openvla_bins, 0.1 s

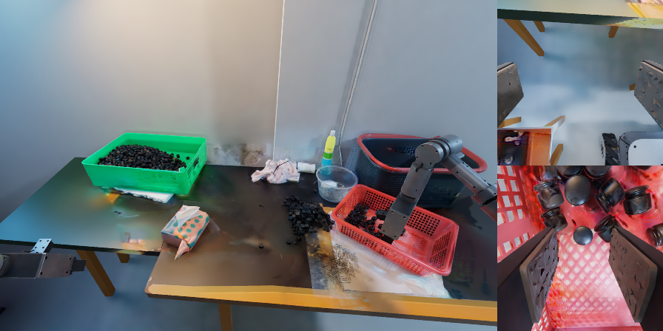R 414 221 703, 1 84 55, 69 -40 61, 33. L -456 246 581, -2 39 92, 100 1 2, 78. Base. Camera 606, 0 -83 -55

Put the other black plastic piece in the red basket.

98 100 131 147 120 128 105 128 128 128 128 128 128 255 128 128 128
